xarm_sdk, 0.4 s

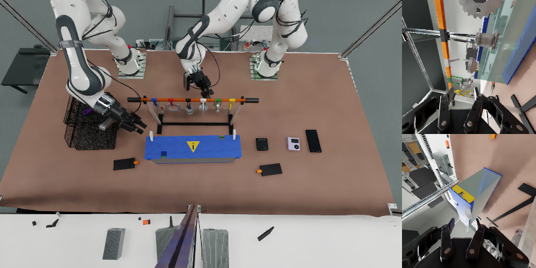R 595 -263 284, 42 77 -48, -73 -3 -68, 60. L 390 81 258, 89 45 12, 17 -6 -98, 58. Camera 868 27 1050, -31 0 -95, -1 100 0
right.set_servo_cartesian([594.7, -262.6, 284.1, -125.2, 33.4, -49.6])
right.set_gripper_position(577)
left.set_servo_cartesian([390.3, 81.4, 258.4, -82.8, -7.3, -64.1])
left.set_gripper_position(556)

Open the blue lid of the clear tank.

right.set_servo_cartesian([596.3, -263.4, 286.2, -124.1, 33.4, -48.9])
right.set_gripper_position(578)
left.set_servo_cartesian([390.4, 81.5, 258.4, -82.8, -7.4, -64.1])
left.set_gripper_position(562)
